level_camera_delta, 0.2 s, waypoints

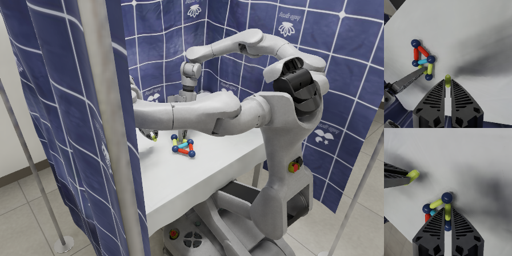R -49 862 1169, -12 95 -28, 39 31 87, 18. L -180 811 1116, 19 92 34, -90 30 -31, 16. Camera 889, 0 56 83, 100 0 0

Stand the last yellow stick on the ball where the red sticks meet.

R500500500500500500496 L514492495492488488498
